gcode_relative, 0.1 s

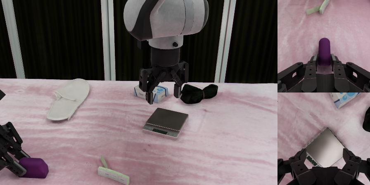R 632 -30 80, 0 0 -100, 53 -85 0, 77. L 371 275 29, 4 -64 -77, -100 -6 0, 25. Camera -133 -56 485, 88 11 -46, 13 -99 0

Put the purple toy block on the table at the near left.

T1 G91 G1 X0.4 Y-0.8 Z-0.1 A-0.1 B0.0 C-0.1 S77.7
T2 G91 G1 X0.0 Y0.0 Z0.0 A0.0 B0.0 C0.0 S45.5
